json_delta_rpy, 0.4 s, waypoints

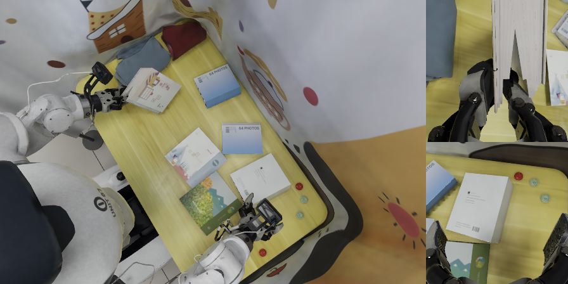R 454 -244 201, 80 13 -59, 16 -99 0, 120. L 277 323 168, 83 -6 -55, 15 -94 32, 6. Camera 348 -95 1086, 9 13 -99, 84 -54 0

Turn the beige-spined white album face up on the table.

{"left": {"position": {"x": -53.8, "y": 14.4, "z": -14.1}, "rotation": {"roll": -16.7, "pitch": 0.6, "yaw": -2.1}, "grip": 0.00}}
